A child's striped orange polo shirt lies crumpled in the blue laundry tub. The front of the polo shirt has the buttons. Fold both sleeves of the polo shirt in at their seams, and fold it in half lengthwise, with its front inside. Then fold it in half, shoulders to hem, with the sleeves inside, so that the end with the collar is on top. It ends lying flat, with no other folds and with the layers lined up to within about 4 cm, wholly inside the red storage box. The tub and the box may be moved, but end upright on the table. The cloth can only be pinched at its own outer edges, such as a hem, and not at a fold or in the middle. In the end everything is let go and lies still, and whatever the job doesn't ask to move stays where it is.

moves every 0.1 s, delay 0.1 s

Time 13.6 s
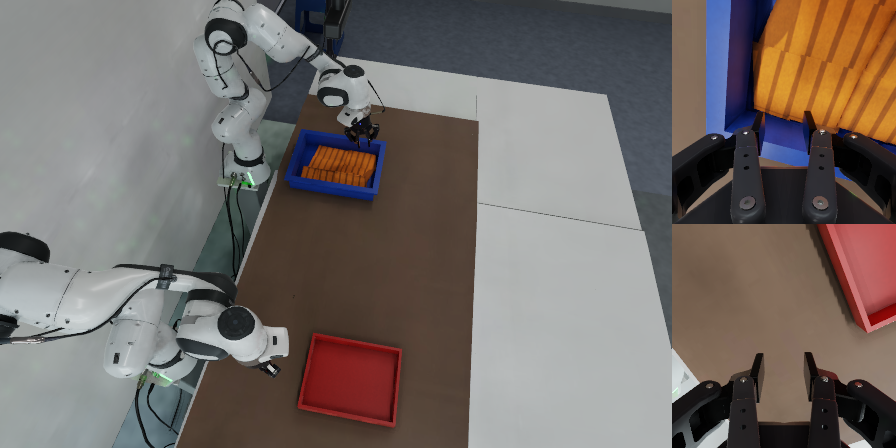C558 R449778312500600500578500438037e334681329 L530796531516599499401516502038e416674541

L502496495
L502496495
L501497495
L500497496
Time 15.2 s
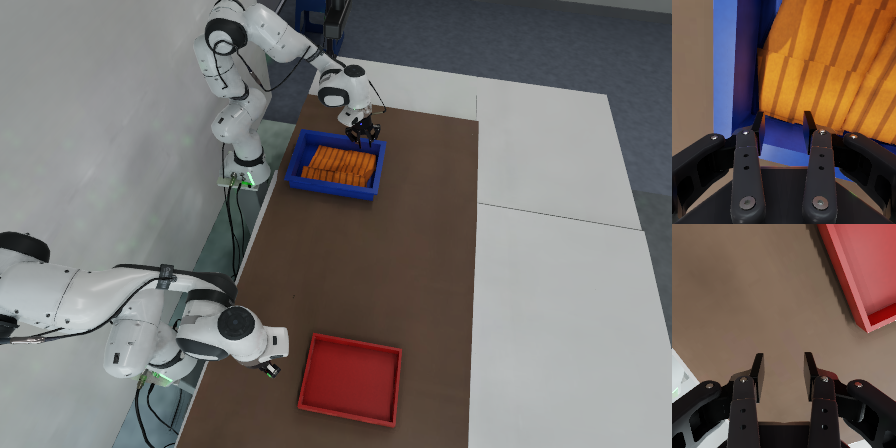C558 R449778312500600500578500438037e334681329 L531795530517599498402517505038e416674541

hold
L498501500
L498501500
L498501500
L491500496500494501500
L485499492500488502500
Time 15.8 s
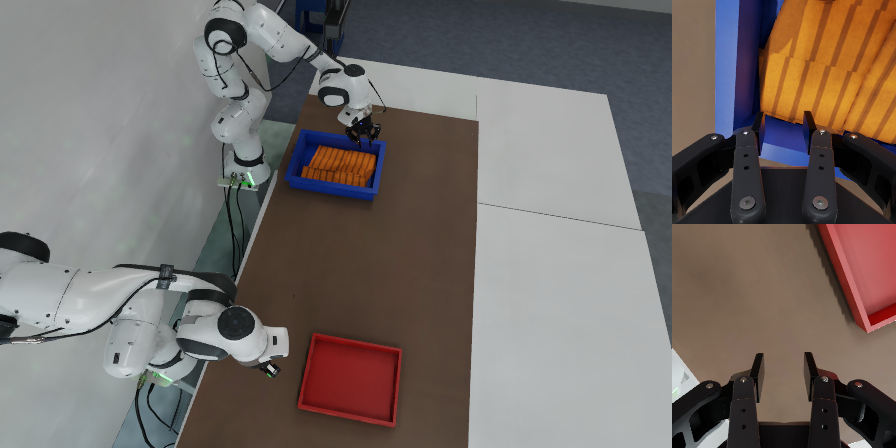C558 R449778312500600500578500438037e334681329 L531794530517598498402517504038e416674541

L469496481500474503500
L456492473502462504500
L444489468504452503500
L438486468506447502500
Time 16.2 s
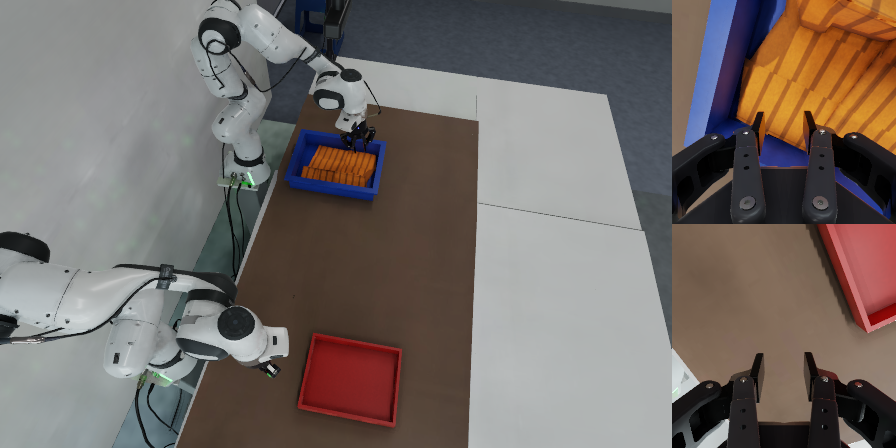C558 R449778312500600500578500438037e334681329 L523794522513599500403513477038e411674541

L434486470507443500500
L433486472508442499500
L437488476510443497500
L441491477510445496500
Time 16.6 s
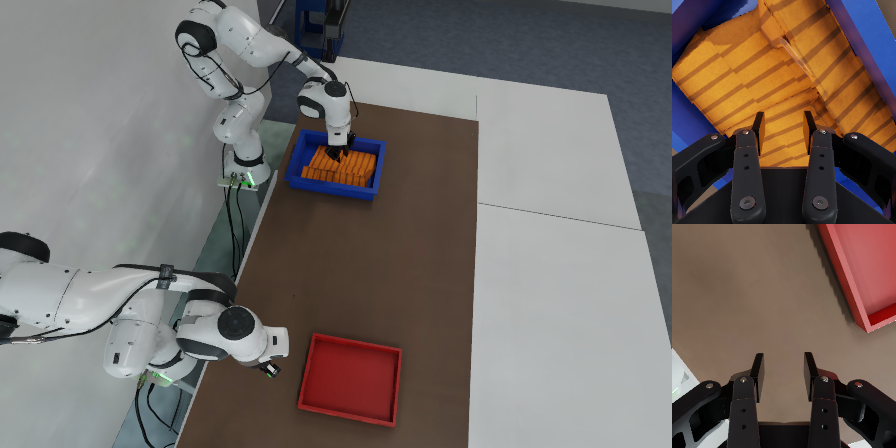C558 R449778312500600500578500438037e334681329 L504791509507599510430512429038e398675540

L455502485508457496500
L468512493506468497500
L484523504504481498500
L493530510503488500500
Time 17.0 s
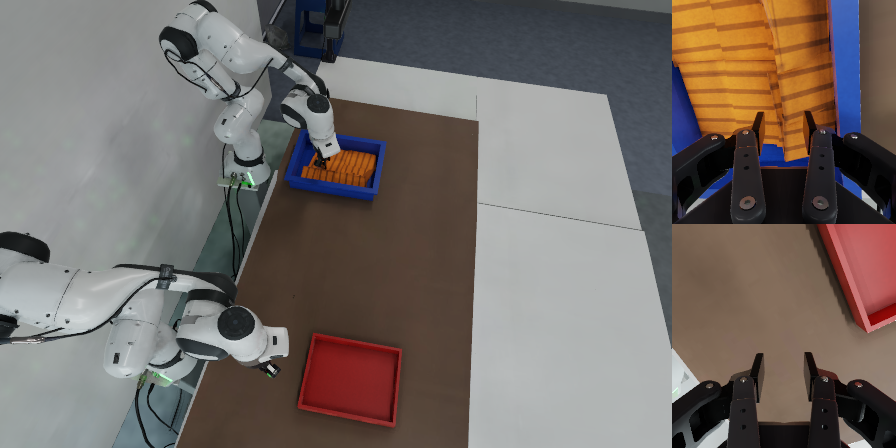C558 R449778312500600500578500438037e334681329 L490791503504598519464519408038e388677539

L500531510501493499500
L503532508501496499500
L505530506502497500500
L505529504502497500500
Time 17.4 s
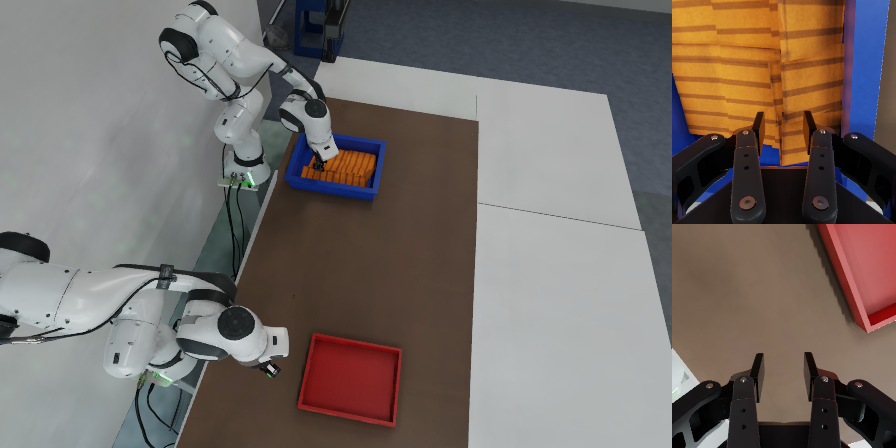C558 R449778312500600500578500438037e334681329 L488797505504598518470519406038e388677538

L507524503503498500500
L507520503503498500500
L507515502503498500500
L507511502504499499500
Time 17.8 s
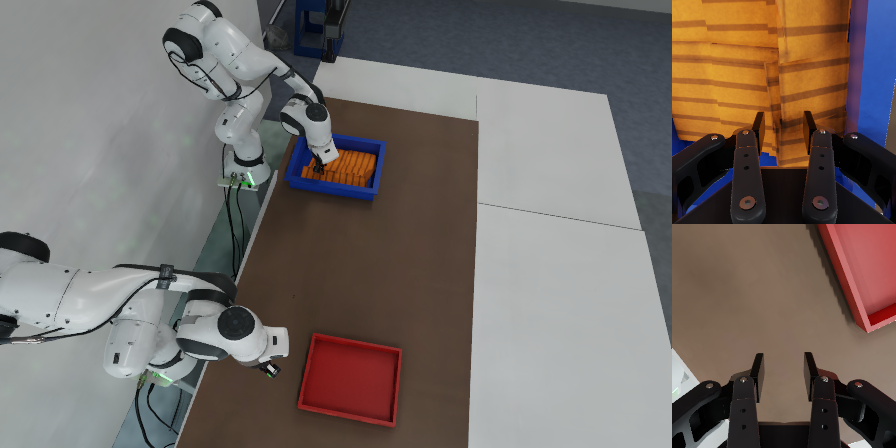C558 R449778312500600500578500438037e334681329 L487802506503598518471517406038e392676536

L507509502504499499500
L507508502504499499500
L507507503504499499500
L507507503504499499500
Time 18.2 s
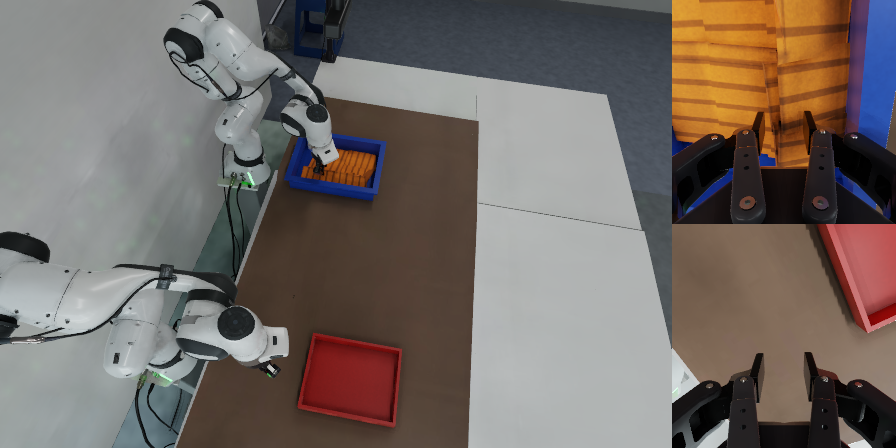C558 R449778312500600500578500438037e334681329 L487803506502598518471518406038e393675535

L506507502503499499463
L505505501502499500463
L504503500501500500465
L504499500501500500480
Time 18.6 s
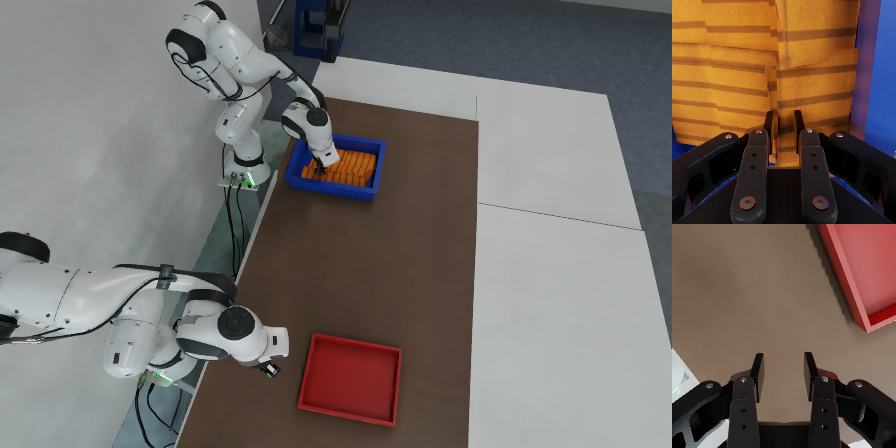C558 R449778312500600500578500438037e334681329 L488805507503598520472520406018e395675534

L503497500500500500486
L502497500500500500486
L500497500500500500486
L499498500
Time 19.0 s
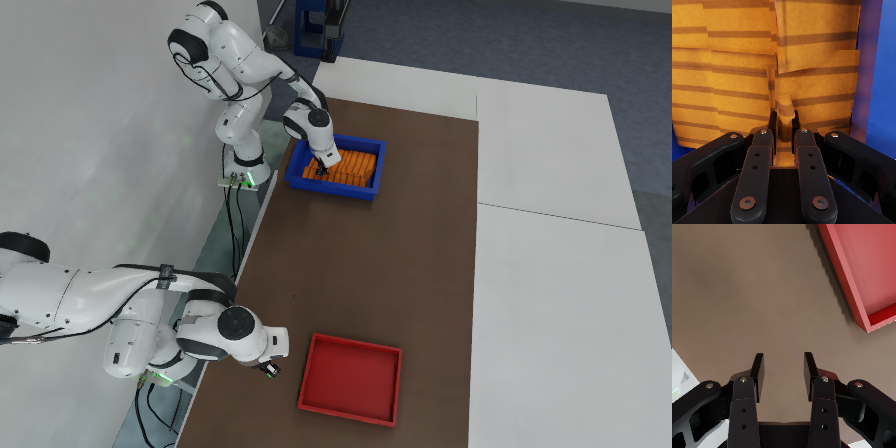C558 R449778312500600500578500438037e334681329 L489805506503598521472521406015e396674533

L498499501
L498499501
L498499501
L498499501
L498499501
L498499500
L498499500
hold
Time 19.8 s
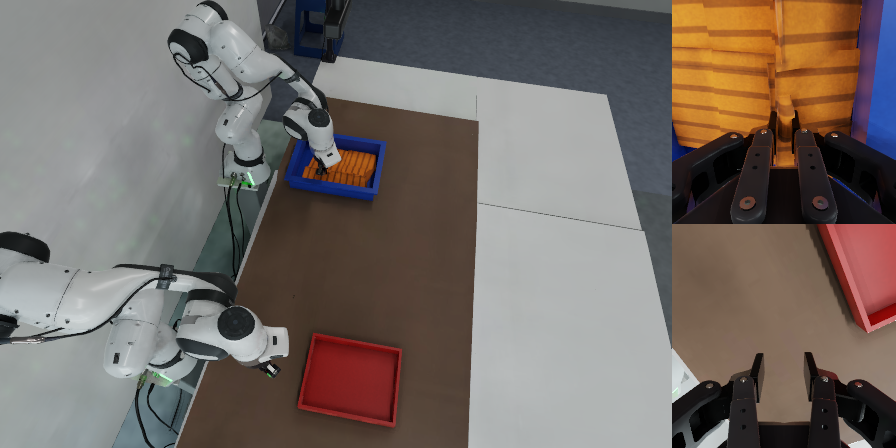C558 R449778312500600500578500438037e334681329 L489805507503598521472521406014e396674533

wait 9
L500492500
L500487500
L500472500
L500459500
L500447499498505502490
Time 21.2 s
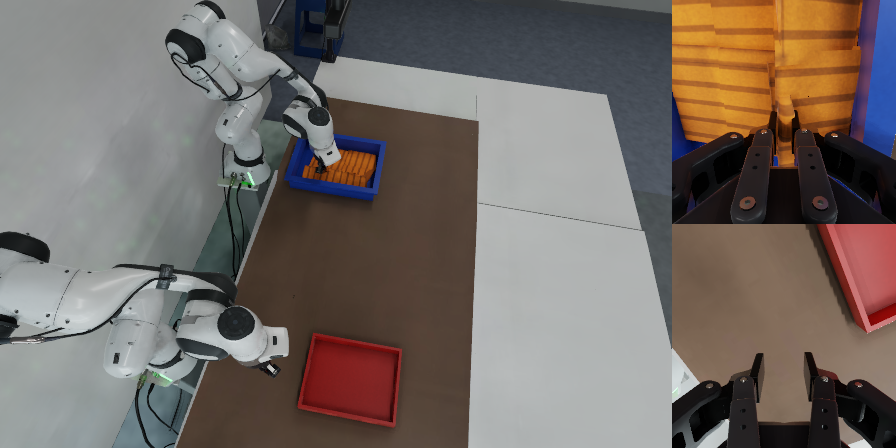C558 R449778312500600500578500438037e334681329 L489801507503597522472522407014e393675534

L500440498496509504490
L499436497492519508490
L500436496489527512490
L501436495486535514490
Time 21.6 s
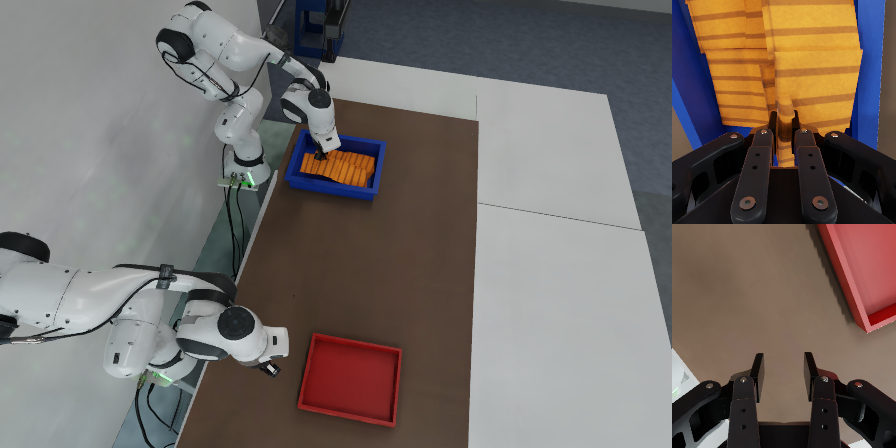C558 R449778312500600500578500438037e334681329 L490783508501598522460521411014e385678540

L502436494485538515490
L504436493484540515490
L505436492484541514490
L506436492483542513490
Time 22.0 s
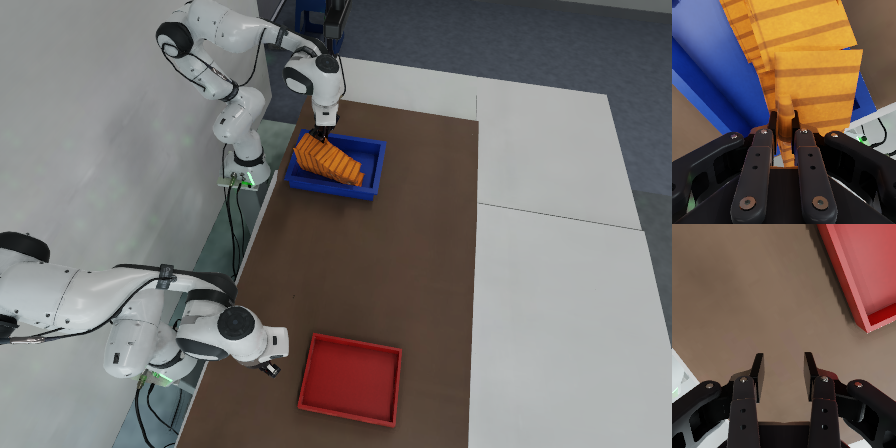C558 R449778312500600500578500438037e334681329 L489762509493599511426503433014e383680547

L508436492482542512490
L509436491482542511490
L512436491481541511490
L514436490481541510490
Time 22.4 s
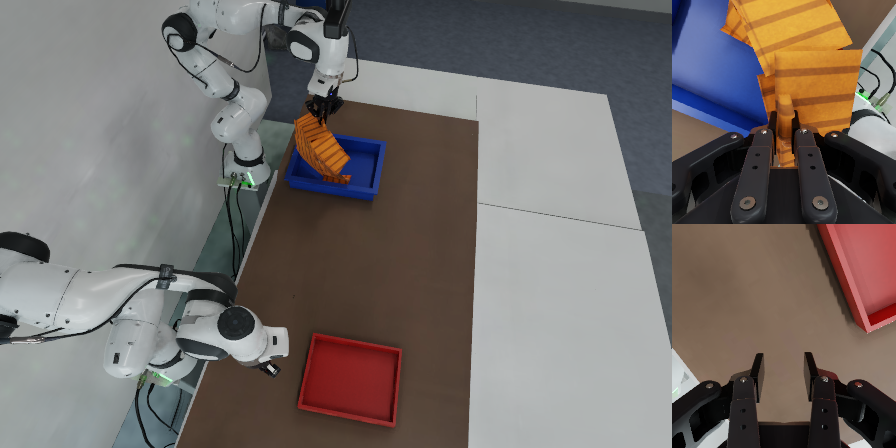C558 R449778312500600500578500438037e334681329 L488743510486599502406488467014e386680553

L517437489480541509490
L520436488480541507490
L521434487480541506490
L521432487480541504490
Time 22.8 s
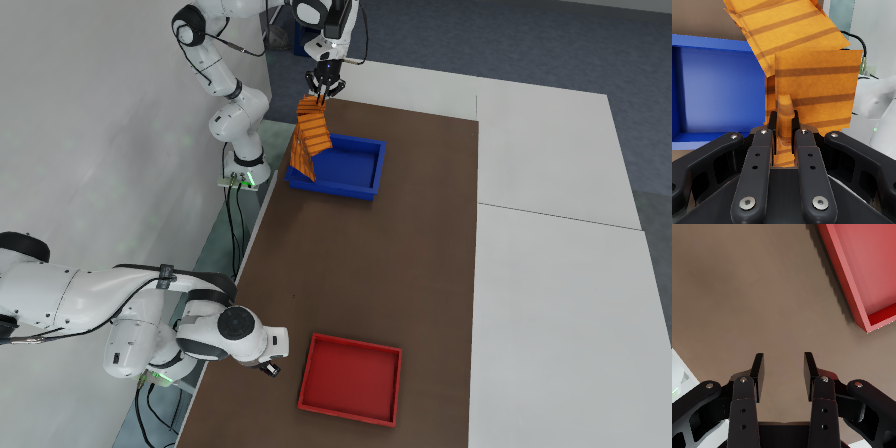C558 R449778312500600500578500438037e334681329 L487720510476596489404479519014e395678555

L522430487480541502490
L522429487480540500490
L523428487479540499490
L523430486479538497490
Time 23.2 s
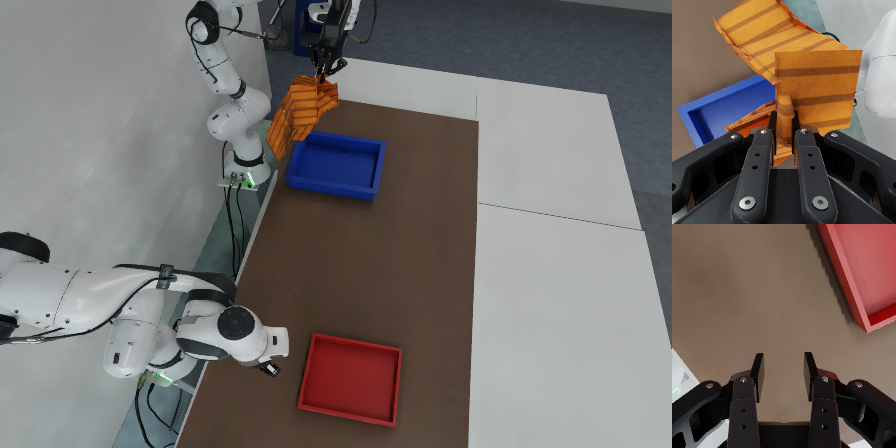C558 R449778312500600500578500438037e334681329 L487699511468592480423486562014e407676553

L524432486480536496490
L525447484485528496490
L525461483491521495490
L524480482497512495490
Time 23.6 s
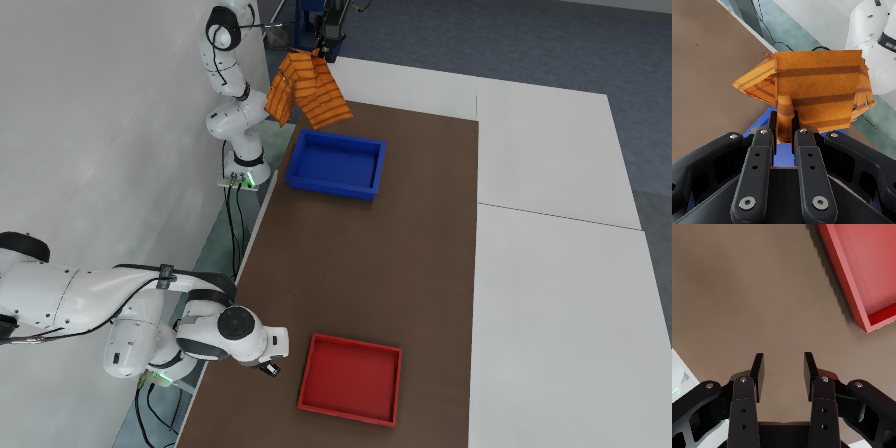C558 R449778312500600500578500438037e334681329 L487679512460587471449506586014e420675544

L522493482501507496490
L519500484502503498490
L517502487
L516503490
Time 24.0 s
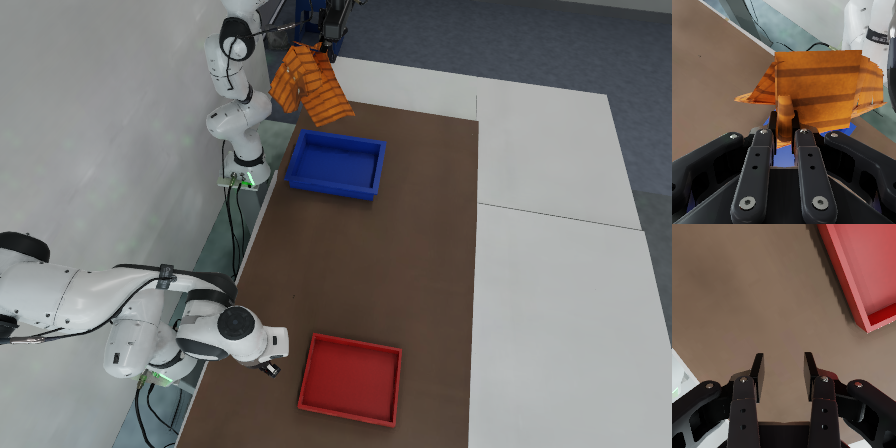C558 R449778312500600500578500438037e334681329 L489674510460588473457508590014e428675536

L516504490
L514505491
L511505492
L507504494
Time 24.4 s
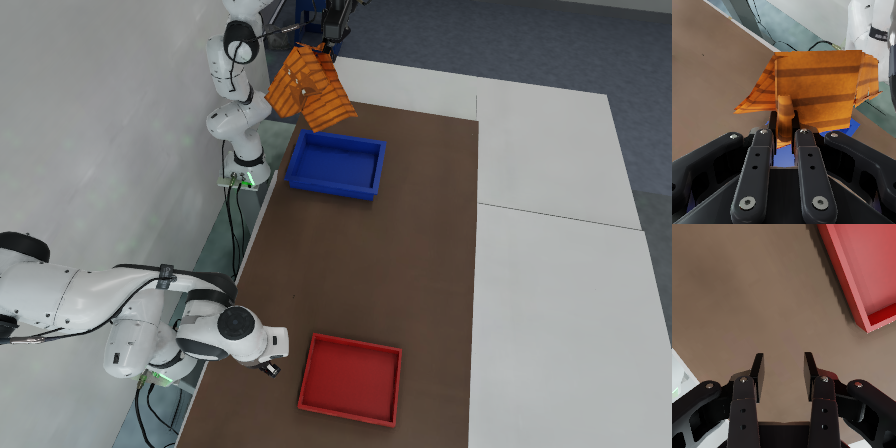C558 R449778312500600500578500438037e334681329 L492674508461588473457509590014e430675534

L503502497
hold
L497498502
L497498503
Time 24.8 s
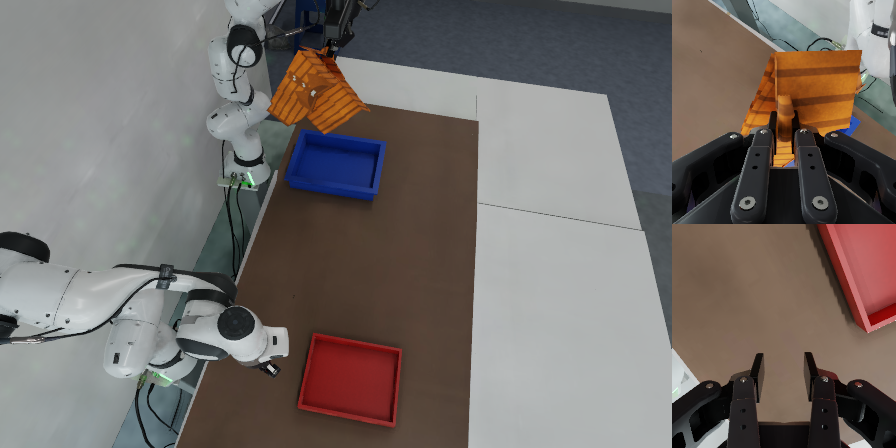C558 R449778312500600500578500438037e334681329 L494676507461588474457507590014e432676532

L497499502
L497499501
L497499500
L497499500
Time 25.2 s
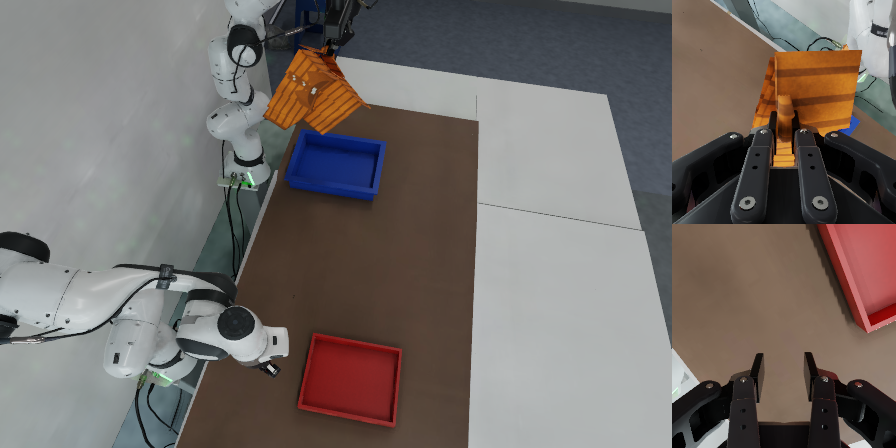C558 R449778312500600500578500438037e334681329 L494675507461588474457507590014e432676532

L497500500
L498500500
L498500500
L498501499
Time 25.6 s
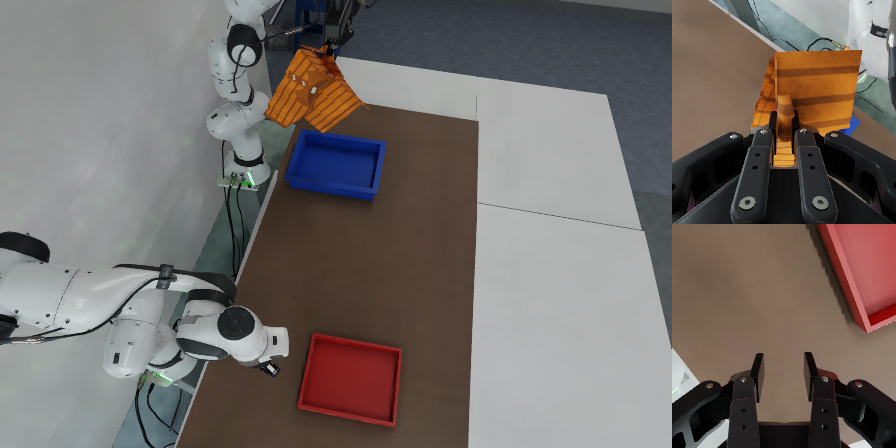C558 R449778312500600500578500438037e334681329 L494675507461588474457508590014e432676532

L499501499
L499502498
L499502498
L499501498
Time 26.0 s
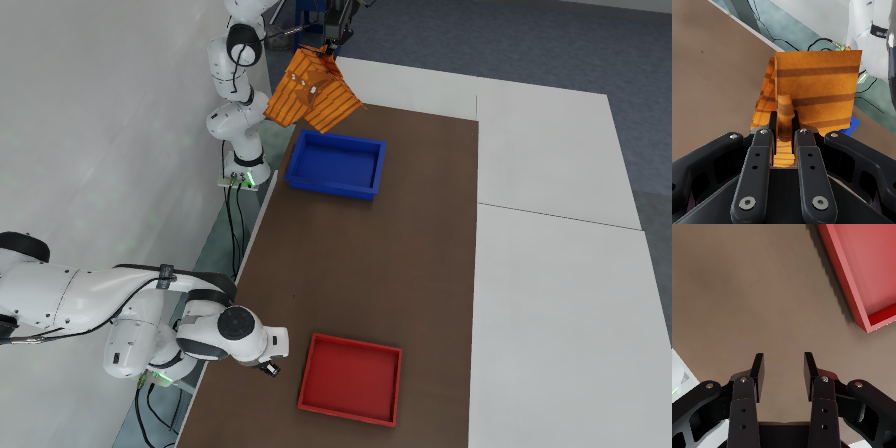C558 R449778312500600500578500438037e334681329 L493675508461588473457508590014e432676533

hold
hold
hold
hold
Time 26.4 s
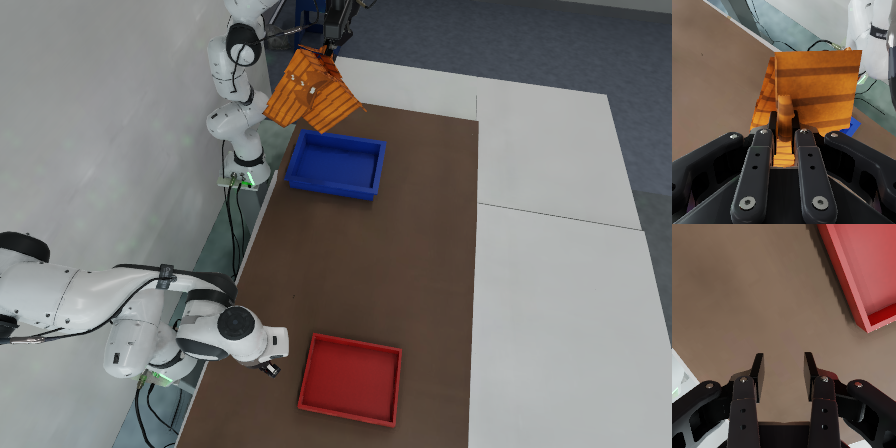C558 R449778312500600500578500438037e334681329 L493675507460588473458508590014e432676533

hold
L502501500
L502501500
hold
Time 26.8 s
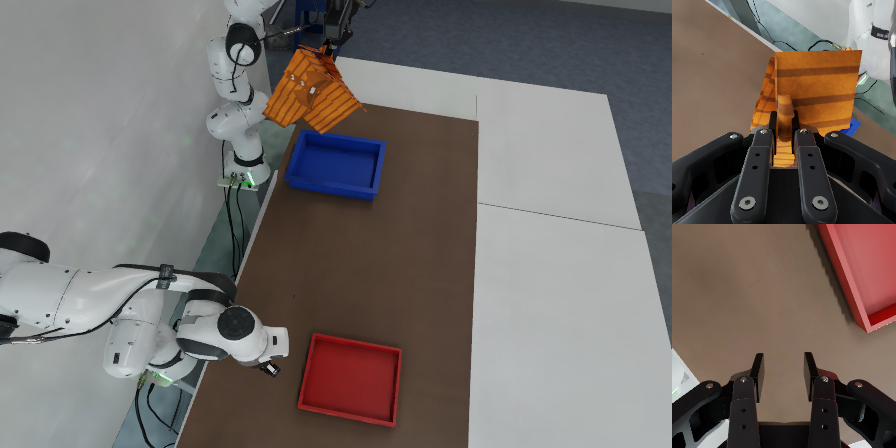C558 R449778312500600500578500438037e334681329 L493675507460588473457508590014e431676533

hold
hold
hold
hold
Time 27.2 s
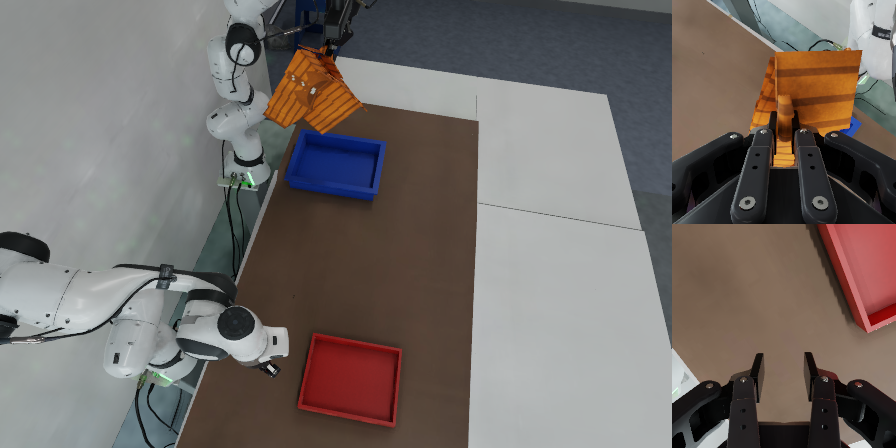C558 R449778312500600500578500438037e334681329 L493675507460588473457508590014e431676533

hold
hold
hold
hold
hold
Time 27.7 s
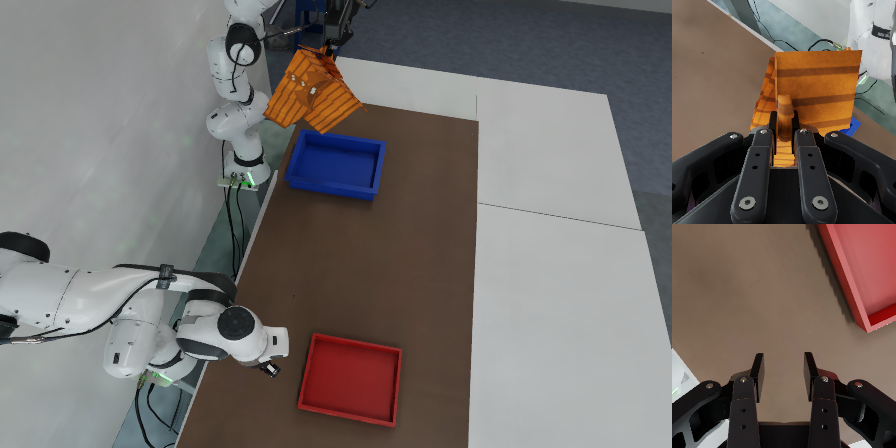C558 R449778312500600500578500438037e334681329 L493675507460588473457508590014e431676533

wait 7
L500501500500500498490
L500503500501500497490
L499506499503500494490
L498509498504500492490
L497513497506500488490
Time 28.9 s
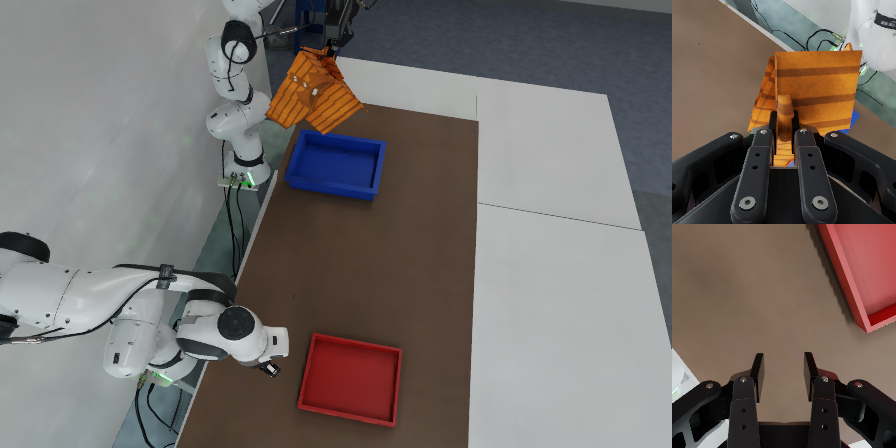C558 R449778312500600500578500438037e334681329 L495677507465591477457507590014e428675535

L495516497507499486490
L494520497508499483490
L493523498509499482490
L493526499509499482490
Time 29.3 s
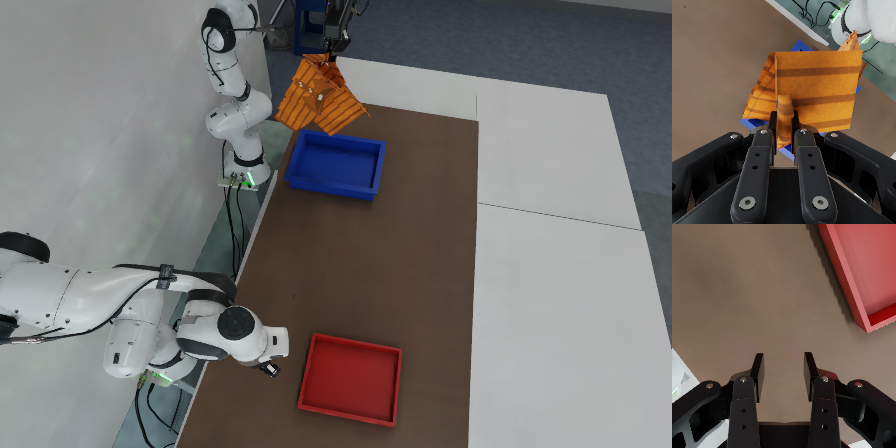C558 R449778312500600500578500438037e334681329 L496680506482598487458505591014e418674543

L494529500510499481490
L496531502510499481490
L498531504510498482490
L499526506507497488490
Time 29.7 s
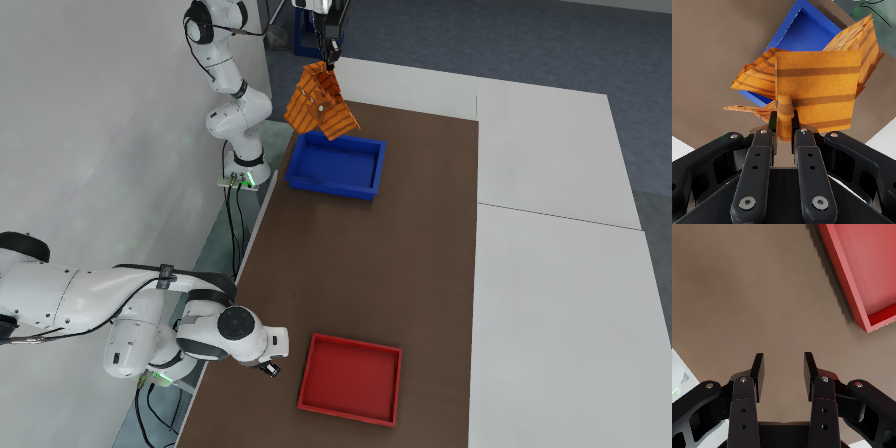C558 R449778312500600500578500438037e334681329 L494686503505600498461503592014e405676554

L500523508506497490490
L503520510506497491490
L505518510506496491490
L505515510505496493490
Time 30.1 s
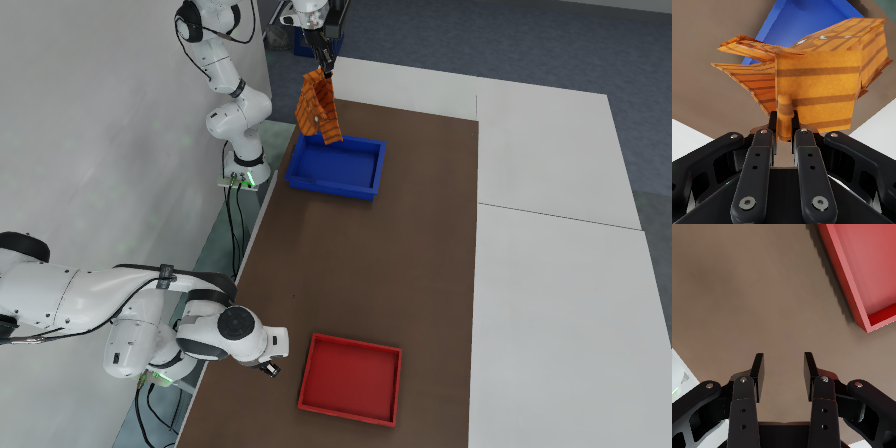C558 R449778312500600500578500438037e334681329 L493690503517598505462502592014e398679560

L505514510504496494490
L505514510504496494490
L505513511504496494490
L505512511504496495490
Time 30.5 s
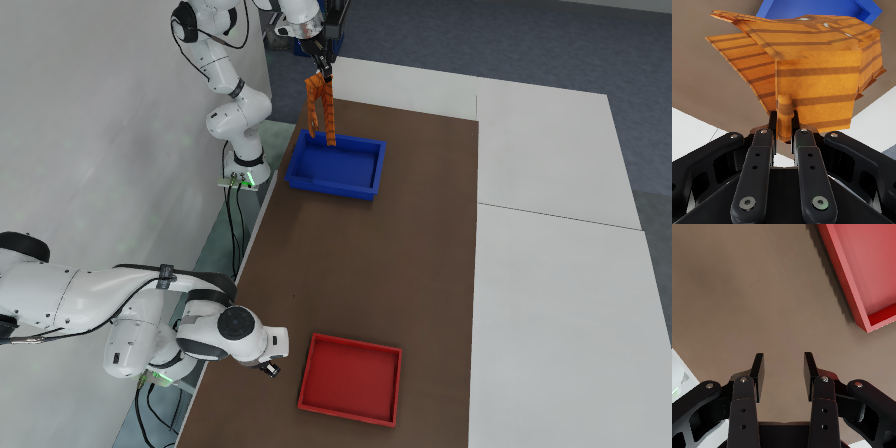C558 R449778312500600500578500438037e334681329 L494694502528596510462501592014e394681563

L505510511503496496490
L505508512502496498490
L505506512501496500490
L506504512500496501490
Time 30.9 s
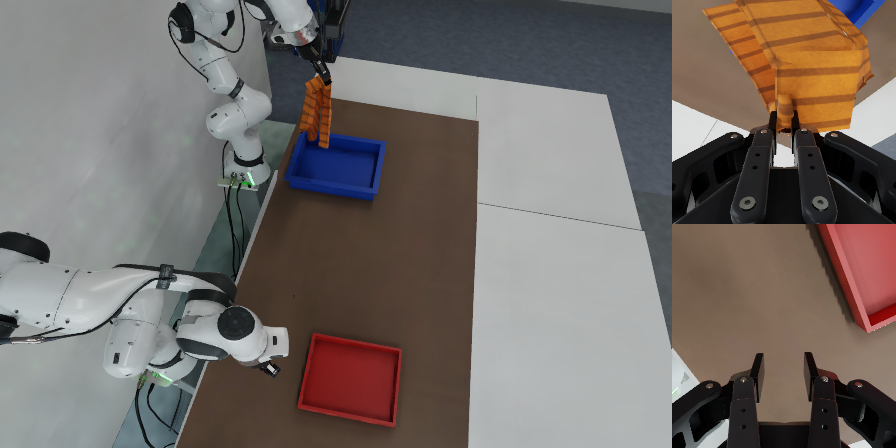C558 R449778312500600500578500438037e334681329 L493696502533593513462501592014e391682564

L506503512500496502490
L507503512500496502490
L506503510500496502490
L505503506
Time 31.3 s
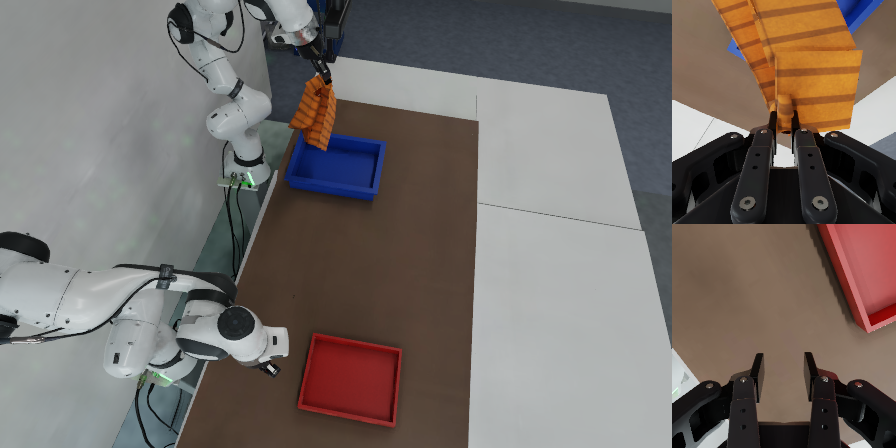C558 R449778312500600500578500438037e334681329 L494696503533593514460501592014e390683564

L503502502
L502501498
L502501497
L501500496
